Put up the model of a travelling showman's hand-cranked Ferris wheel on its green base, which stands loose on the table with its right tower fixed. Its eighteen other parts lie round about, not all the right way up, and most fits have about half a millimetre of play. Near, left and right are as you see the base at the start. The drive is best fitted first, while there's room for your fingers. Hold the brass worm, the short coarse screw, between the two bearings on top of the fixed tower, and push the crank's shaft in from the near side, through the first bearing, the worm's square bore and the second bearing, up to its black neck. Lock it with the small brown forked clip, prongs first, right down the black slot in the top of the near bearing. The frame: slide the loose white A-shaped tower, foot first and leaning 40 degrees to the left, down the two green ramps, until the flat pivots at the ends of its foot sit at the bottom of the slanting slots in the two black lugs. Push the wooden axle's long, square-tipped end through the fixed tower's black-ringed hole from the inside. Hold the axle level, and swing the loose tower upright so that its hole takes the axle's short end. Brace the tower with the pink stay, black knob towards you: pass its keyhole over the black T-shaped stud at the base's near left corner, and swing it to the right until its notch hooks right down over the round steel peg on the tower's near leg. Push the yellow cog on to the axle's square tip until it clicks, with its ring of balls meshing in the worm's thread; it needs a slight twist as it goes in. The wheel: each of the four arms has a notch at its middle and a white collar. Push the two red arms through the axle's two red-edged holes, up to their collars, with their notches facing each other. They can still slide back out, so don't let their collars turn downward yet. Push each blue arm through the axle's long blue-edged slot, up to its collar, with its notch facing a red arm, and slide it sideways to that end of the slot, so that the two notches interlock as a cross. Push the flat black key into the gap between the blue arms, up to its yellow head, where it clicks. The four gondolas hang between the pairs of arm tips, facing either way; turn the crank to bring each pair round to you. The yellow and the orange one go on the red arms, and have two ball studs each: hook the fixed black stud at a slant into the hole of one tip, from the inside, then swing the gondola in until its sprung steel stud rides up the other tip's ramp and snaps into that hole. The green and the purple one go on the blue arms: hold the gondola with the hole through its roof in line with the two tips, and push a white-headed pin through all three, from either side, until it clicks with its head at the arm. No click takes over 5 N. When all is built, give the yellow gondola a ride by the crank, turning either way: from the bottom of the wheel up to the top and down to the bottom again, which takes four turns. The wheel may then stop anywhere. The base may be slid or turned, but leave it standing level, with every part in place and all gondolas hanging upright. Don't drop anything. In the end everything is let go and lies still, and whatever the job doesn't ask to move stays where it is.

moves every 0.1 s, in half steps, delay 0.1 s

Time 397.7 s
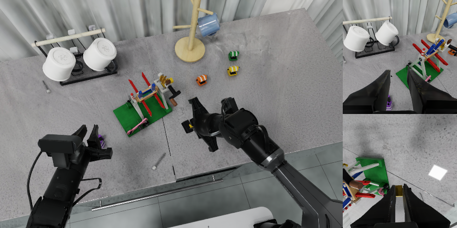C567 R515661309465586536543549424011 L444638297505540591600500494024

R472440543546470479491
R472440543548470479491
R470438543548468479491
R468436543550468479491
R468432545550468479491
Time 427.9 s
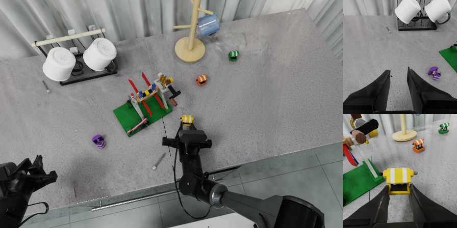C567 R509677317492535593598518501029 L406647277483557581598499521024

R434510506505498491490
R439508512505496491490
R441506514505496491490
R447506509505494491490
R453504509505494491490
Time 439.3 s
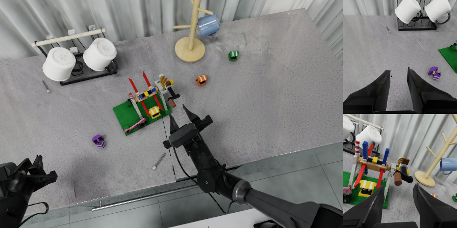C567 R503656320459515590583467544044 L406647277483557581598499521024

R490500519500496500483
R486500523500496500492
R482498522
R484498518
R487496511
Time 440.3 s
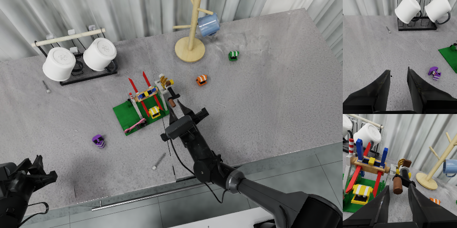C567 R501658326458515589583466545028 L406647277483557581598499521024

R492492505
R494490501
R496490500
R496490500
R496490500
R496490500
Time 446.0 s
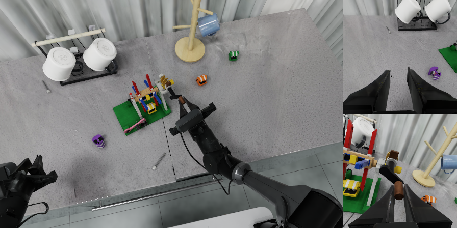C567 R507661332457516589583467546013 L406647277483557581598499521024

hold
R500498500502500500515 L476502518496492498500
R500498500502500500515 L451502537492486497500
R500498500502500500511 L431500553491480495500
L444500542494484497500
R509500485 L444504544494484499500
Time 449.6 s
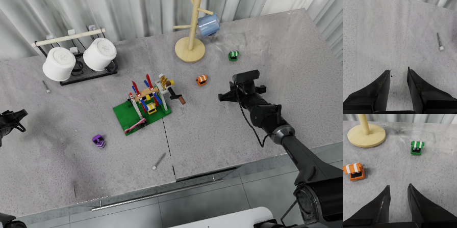C567 R556675358484558580597496522026 L364666314461574555581499559024

R523508554490510505500
R521506554494510505500
R522502562494510505500
R523500572497510506500
R521496554497508506500
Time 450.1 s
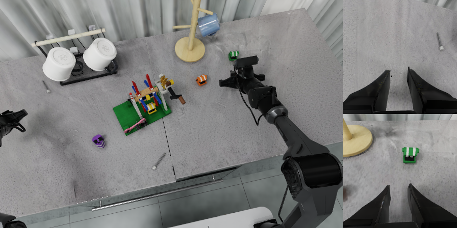C567 R560680372487561578598498517026 L364665314461574555581499558024

R518492544499508506500
R514486539500506504500
R512482537500506504500
R513480531500506504500
R512478525500506504500
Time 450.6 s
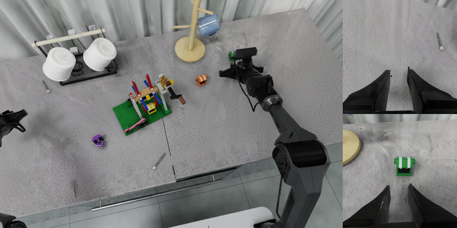C567 R561683383489561578599499514026 L364665314461574555581499558024

R512476519502504504500
R511474515502504504500
R511472513502504504500
R511470513502504504500
R511468513503504506500
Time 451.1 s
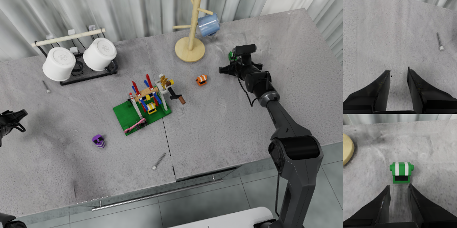C567 R562685387490561578599499513026 L364665314461574555581499558024

R511466509503504506500
R510466503
R508464499
R506464497
R506464497
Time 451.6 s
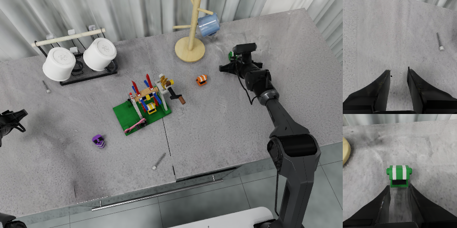C567 R563686389490561579599500512026 L364665314461574555581499558024

R506464495
R506466497
R504470498
R502478500
R500488500
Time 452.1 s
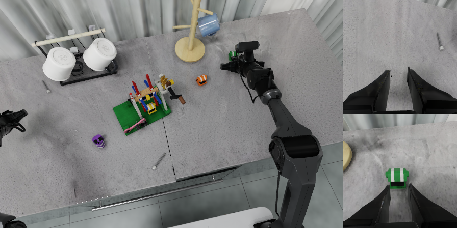C567 R564682389490561579599502511026 L364665314461574555581499558024

hold
hold
hold
R499512506500500498519
R495522515500500498519
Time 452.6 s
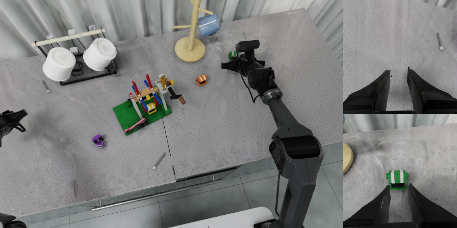C567 R564681389490560579599501511031 L364665314461574555581499558024

R495520513500500500509
R495532515
R493534515
R493532515
R493524511
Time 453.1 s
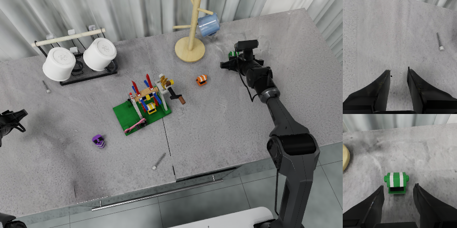C567 R564684392491560579599501511045 L364665314461574555581499558024

R493522511
R493520511
R493522513
R493524513
R493520511
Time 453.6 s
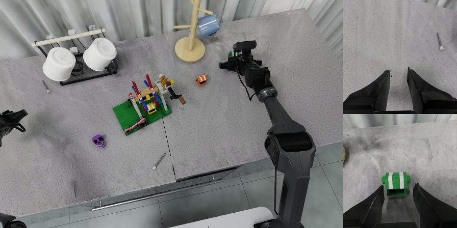C567 R563687394491560579599501511045 L364665314461574555581499558024

R493514507
R494510503
R494506503
R494506503
R494506503
R494506501
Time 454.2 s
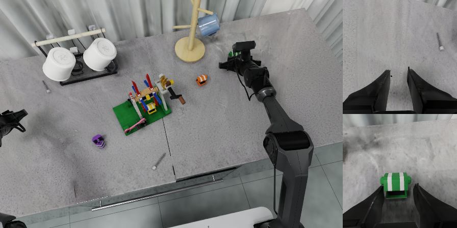C567 R563689394491560579599501511045 L364665314461574555581499558024

R494504501
R496502500
hold
hold
hold
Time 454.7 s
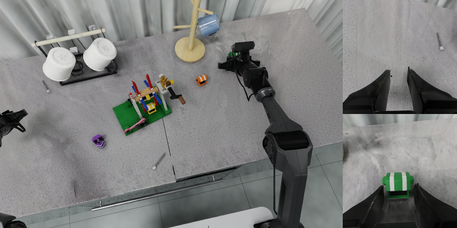C567 R563689395490560579599501511045 L364665314461574555581499558024

hold
hold
R500504500498500498500
R500506500
R498506500
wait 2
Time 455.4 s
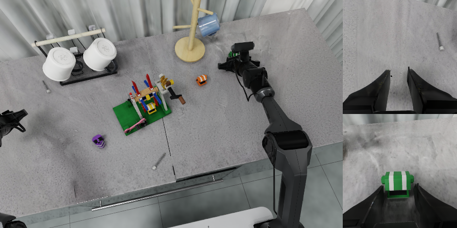C567 R563690395491560579599500511045 L364665314461574555581499558024

hold
R498498500498500500460
R500500498498500498460
R500500498498500498471
R502500498500502500472
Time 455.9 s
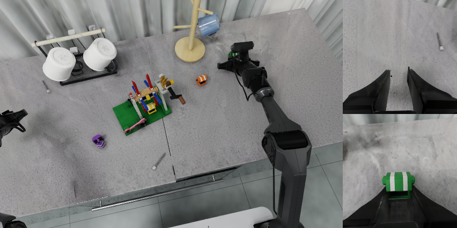C567 R562690395491561579599500511030 L364665314461574555581499558024

R502500498500502500472
hold
hold
hold
hold
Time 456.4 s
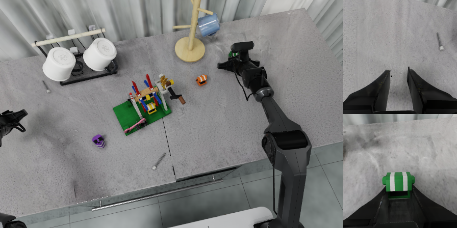C567 R563690395492561579599500510030 L364665314461574555581499558024

R500482496 L518500524506500503500
R497464494 L535500549511500507500
R499452494 L544500564515500509500
R492446475500498502490 L543514574515502511500
R484444455500494504490 L540522577515502513500
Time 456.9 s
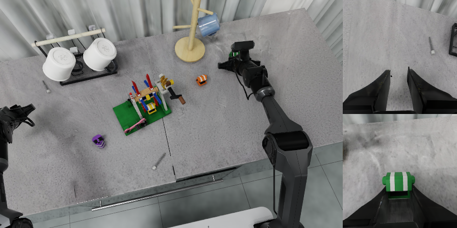C567 R563688393492563578599500510030 L369666321459571558581498559024

R479452446498494504490 L533524575515502513500
R474462438500492504490 L529526574515502513500
R471468432502494504490 L527526572515502511500
R471470426502492504490 L525528570513504511500
R477474450504494504490 L519516550509504509500
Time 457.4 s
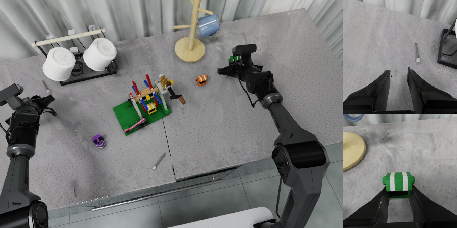C567 R558680380488564576599502514030 L375673335455563563580498559024

R477476452506496503490 L517518549509504509500
R474478444507496505490 L515522553511502511500
R471478432507494505490 L518530561511502511500
R477484452504496504490 L514522545507502509500
R477484454507496505490 L508504523505502508500
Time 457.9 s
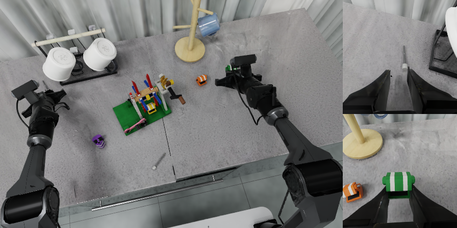C567 R553674366483562576598504518030 L379682346453557568581497559024

R473486446509494505490 L501488508503502508500
R470486435509492505490 L496480502501500506500
R476490456506494503490 L496480498501500506500
R474490456509494505490 L496484496499500506500
R471492449509494505490 L495488494499498506500
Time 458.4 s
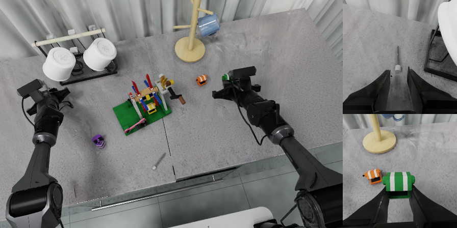C567 R548669353478558578597506523030 L380683348453555569582497558024

R464492437511492507490 L496488496499500506500
R472496459509494505490 L496490496
R470498461509494507490 L498490496
R466496455511492507490 L498492496
R458496444511490509490 L498492496
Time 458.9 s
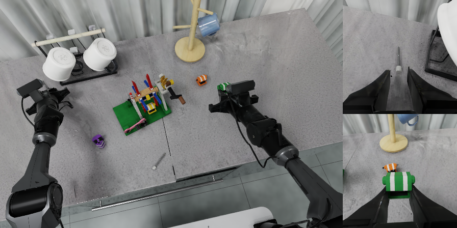C567 R542664341471551581595508529030 L379682348453555569582498558024

R468500463509492507490 L500496498
R464500463509492507490
R458500460511490509490
R447500449515486509490
R461504468511490507490
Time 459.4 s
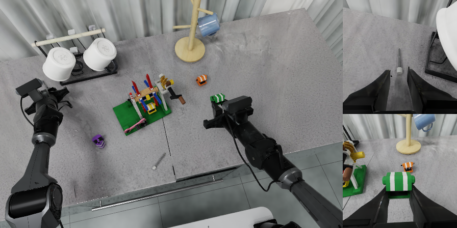C567 R534660328461542582592511538030 L379681348452554569582499558024

R455504472511492507490
R447504471513492507490
R436504462515488507490
R454508478510492503490
R448510487510494501490
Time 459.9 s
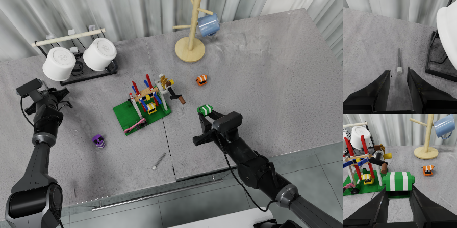C567 R523657318451531581587513548030 L379681348452554569582499558024

R435514490512496501490
R420516486514496501490
R441526496510498497490
R440530508509502493490
R429532517511504493490
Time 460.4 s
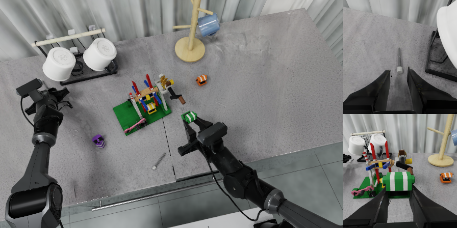C567 R511655312445522581584511554030 L379681348452554569582499558024

R413530518515506492490
R433526517511506493490
R436528524511508493490
R437530530511510493490
R435532530513510491490
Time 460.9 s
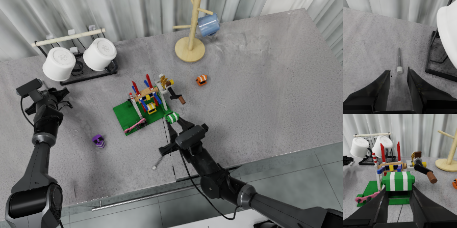C567 R497657314447516584585508552030 L379681348452554569582499558024

R456528522509506491490
R468528525507504491490
R473526531505502493490
R471526533505502493490
R475524531505502493490
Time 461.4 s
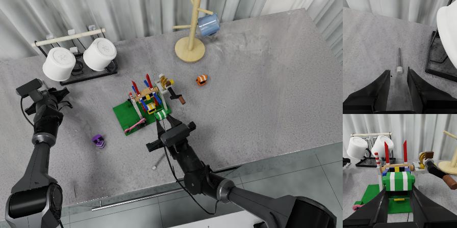C567 R490660317451514586587505549030 L379681348452554569582499558024

R481522528505502493490
R484522526505500493490
R487520527505500493490
R485520528505500493490
R482518526505500493490
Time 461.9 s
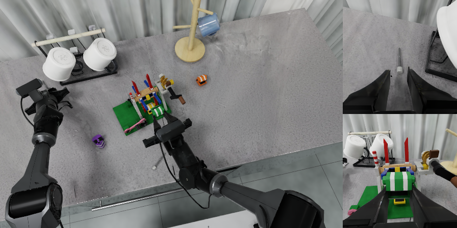C567 R487662321452514586587504548030 L379681348452554569582499558024

R486518521506500495490
R489518515503498494490
R491516511503498494490
R491512511504498496490
R491514511504498496490
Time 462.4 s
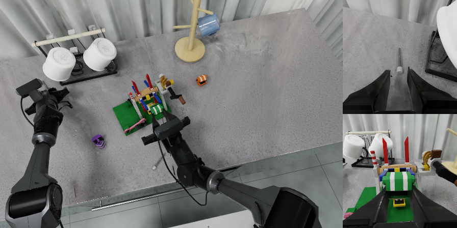C567 R486663323452514587588503548030 L379681348452554569582499558024

R491514511504498496490
R495512507
R496506504
hold
R500496502
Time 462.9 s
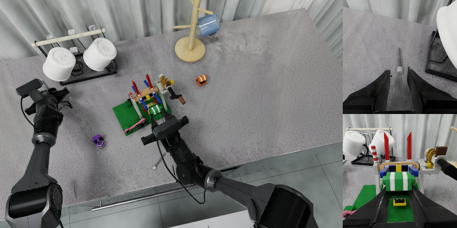C567 R485665324451514586587501550030 L379681348452554569582499558024

R502496502
hold
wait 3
L497508506
L491518515
L493516513
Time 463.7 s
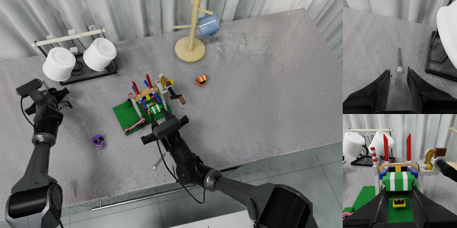C567 R485665324451514586587501549030 L379682348452554569582499558024

L489522515500498500500
L489524515
L488522517
L489516511
L489514511
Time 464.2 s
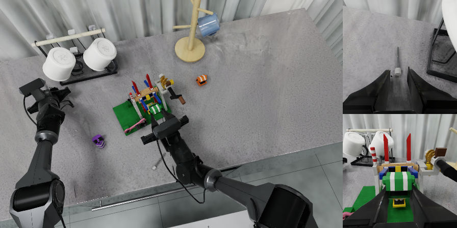C567 R485665324451513586587501549030 L378685351452554569582500557024

L489514511
L487514511
L487516511
L491512509
L490508505
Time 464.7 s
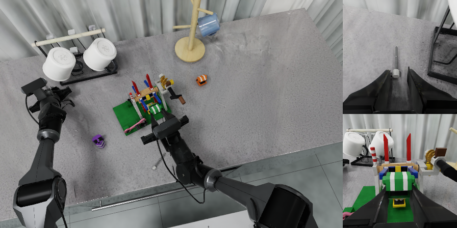C567 R485665324451513586587501549030 L378688353452554569582500557024

L492504503
L492502503
L492502501
L492504501
L492502501
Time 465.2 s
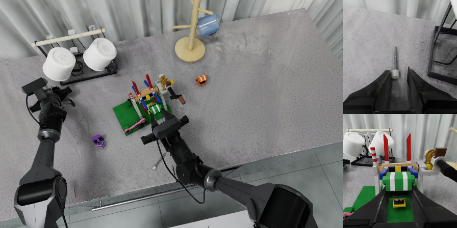C567 R485665324451513586587501549030 L378688353452554569582500557024

L494502501
hold
hold
hold
hold
L500500500500500500475
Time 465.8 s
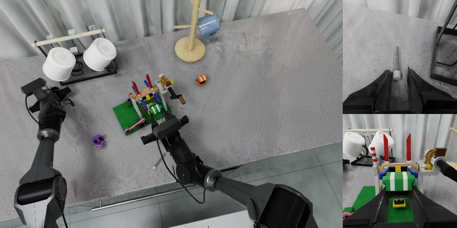C567 R485665324451513586587501549030 L377689353452554569582499558024

L500500500500500500475
L500500500500500500489
L500500500500500500490
L500500500500500500490
L500500500500500500490
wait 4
L511480485
L523462470498500500490
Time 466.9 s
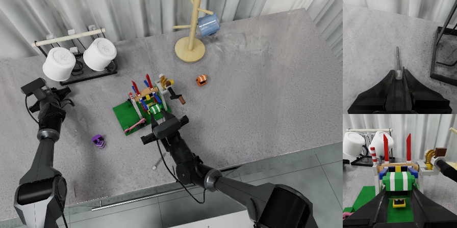C567 R485665324451513586587501549030 L377688353452554569582499558010

L542452456490506501490
L556444452486510503490
L562452458484514506490
L570464457480520504490
L572472453476522504490
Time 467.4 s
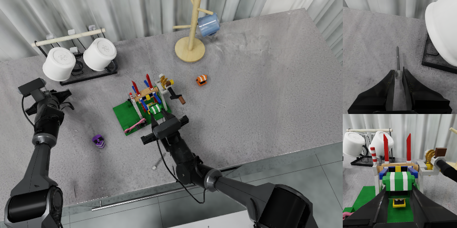C567 R485665324451513586587501549030 L383679345454559566584505555010

L570476453474524505490
L572474453476528504490
L576474452476532502490
L565482462480530502490
L567484463480534500490
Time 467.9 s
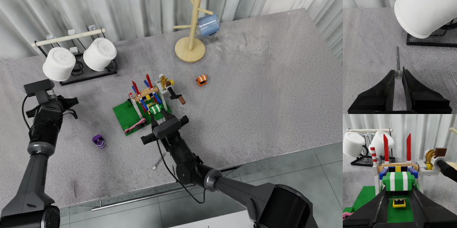C567 R485665324451513586587501549030 L396671335463569562591514538010

L571484461480540498490
L556492472486532497490
L558492474490534497490
L562494472489538495490
L567492469489546495490
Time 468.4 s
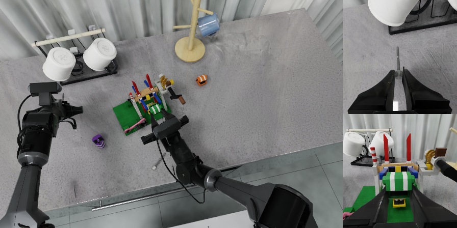C567 R485665324451513586587501549030 L406666327478577560597517515010

L568490471491550495490
L566494474495550492490
L562498476497550490490
L562502478501548490490
L563502482503548488490
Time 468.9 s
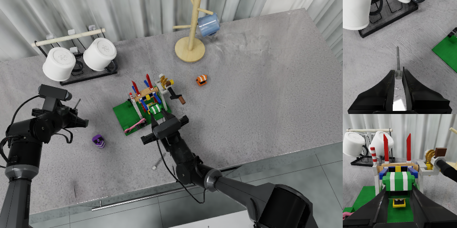C567 R485665324451513586587501549030 L418661320501581559596514478010

L565504484505548485490
L565504486507546485490
L567506487510544483490
L569508489512544481490
L573508491514544477490
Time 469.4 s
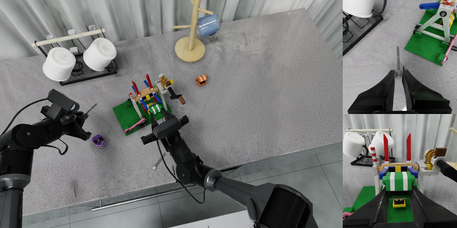C567 R485665324451513586587501549030 L429659315525577558583513446010

L576510493514542477490
L580508492516542474490
L584508492517540472490
L588508491519540468490
L588506493519536466490
